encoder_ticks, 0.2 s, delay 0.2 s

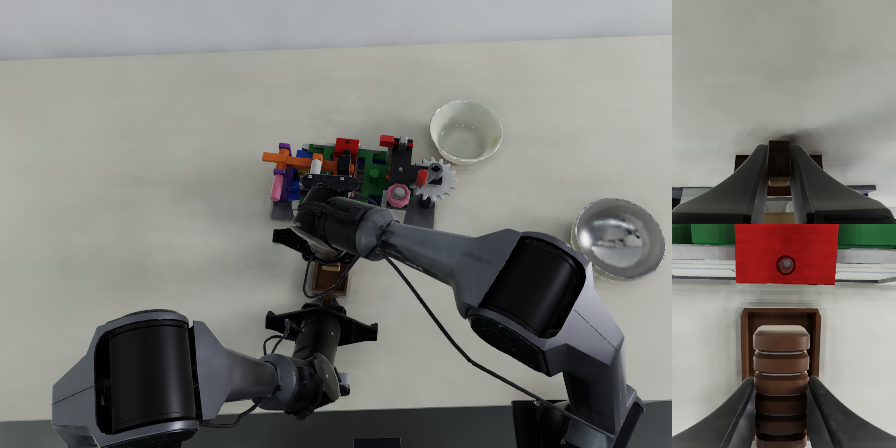R joints 55 120 -82 -11 52 68, 271 17 60, 18 -3 -98, -14 -99 0, 28. L joints -78 113 -39 85 39 31, 192 28 16, 64 -9 -76, 14 99 1, 12. Camera -17 -1 830, 40 1 -92, -2 -100 -2
2679,3409,1110,1922,2645,2826,28,1163,3333,1601,3011,2489,2404,12

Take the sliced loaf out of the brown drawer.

2625,3218,1320,1929,2614,2731,23,1163,3333,1601,3011,2489,2404,0
